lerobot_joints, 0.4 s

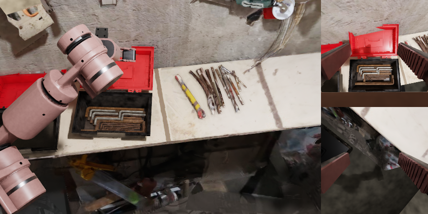R joints -73 53 120 -128 56 137 -17, 378 -447 147, 26 -1 -97, 64 -74 18, 81. L joints -141 -111 124 -80 7 103 -49, 576 125 211, 56 -5 -83, -8 -100 0, 80. Camera 12 19 905, 51 -2 -86, -4 -100 0
{"right_j1.pos": -73.4, "right_j2.pos": 53.3, "right_j3.pos": 120.4, "right_j4.pos": -128.2, "right_j5.pos": 55.9, "right_j6.pos": 136.7, "right_j7.pos": -17.2, "right_grip.pos": 100, "left_j1.pos": -140.7, "left_j2.pos": -111.2, "left_j3.pos": 123.6, "left_j4.pos": -80.2, "left_j5.pos": 6.9, "left_j6.pos": 102.9, "left_j7.pos": -49.3, "left_grip.pos": 98}

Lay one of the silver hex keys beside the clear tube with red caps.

{"right_j1.pos": -73.4, "right_j2.pos": 53.3, "right_j3.pos": 120.4, "right_j4.pos": -128.2, "right_j5.pos": 55.9, "right_j6.pos": 136.7, "right_j7.pos": -17.2, "right_grip.pos": 100, "left_j1.pos": -136.7, "left_j2.pos": -108.0, "left_j3.pos": 124.5, "left_j4.pos": -87.7, "left_j5.pos": 4.2, "left_j6.pos": 102.8, "left_j7.pos": -41.8, "left_grip.pos": 36}
